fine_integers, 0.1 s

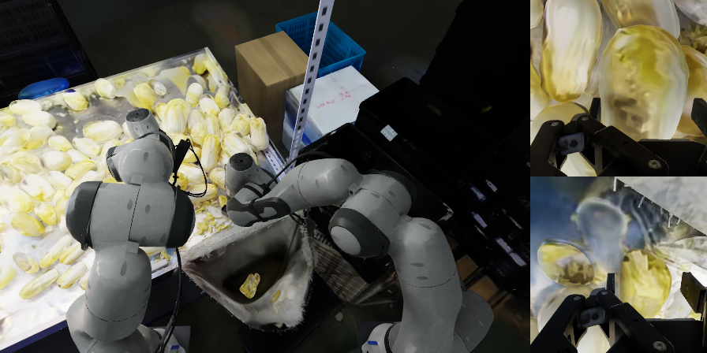R 492 138 30, 9 15 -99, -85 53 0, 66. L 576 383 105, 0 0 -100, -96 28 0, 88. Camera -85 31 1121, 55 -1 -84, -2 -100 0
49234,13789,3033,-14475,26182,1296,6584,57583,38345,10512,18865,-25042,21,8752

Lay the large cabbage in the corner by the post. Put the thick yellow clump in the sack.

49308,13984,1748,-14439,26180,1268,6613,57703,38342,8278,18880,-25062,42,8760
